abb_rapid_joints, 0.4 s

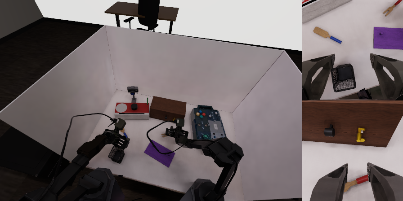R joints 31 17 46 51 -30 -22, 406 -133 105, 77 5 -64, 0 -100 -8, 29. L joints -17 -36 58 -10 38 12, 243 198 217, 43 -23 -87, -39 -92 5, 69. Camera -66 26 987, 63 3 -78, 9 -100 3
T_ROB_R: MoveAbsJ [31.5,17.4,45.9,50.7,-30.0,-22.3], vmax, fine, tool0;
T_ROB_R: g_MoveTo 29.4;
T_ROB_L: MoveAbsJ [-16.5,-35.6,58.0,-9.8,38.4,12.3], vmax, fine, tool0;
T_ROB_L: g_MoveTo 69.0;

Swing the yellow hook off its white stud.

T_ROB_R: MoveAbsJ [33.8,25.7,38.9,56.7,-39.4,-24.9], vmax, fine, tool0;
T_ROB_R: g_MoveTo 28.0;
